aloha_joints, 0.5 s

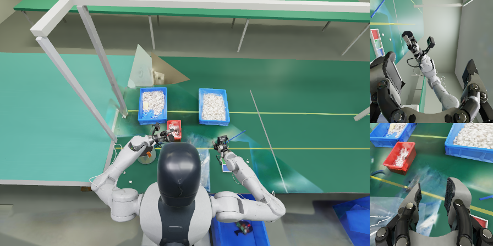R joints -87 -19 75 -115 -17 6 10, 486 -275 253, 85 40 -35, 37 -92 -15, 38. L joints 51 -46 -53 -101 -53 7 -35, 469 42 389, 35 -94 0, 0 0 100, 97. Camera -108 -20 1408, 55 -1 -84, 2 -100 2
[0.884, -0.811, -0.921, -1.760, -0.922, 0.119, -0.615, 0.80, -1.525, -0.332, 1.315, -2.014, -0.304, 0.102, 0.182, 0.32]

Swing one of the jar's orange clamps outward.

[0.884, -0.811, -0.921, -1.760, -0.922, 0.119, -0.615, 0.80, -1.464, -0.505, 1.311, -1.996, -0.478, -0.066, -0.015, 0.31]
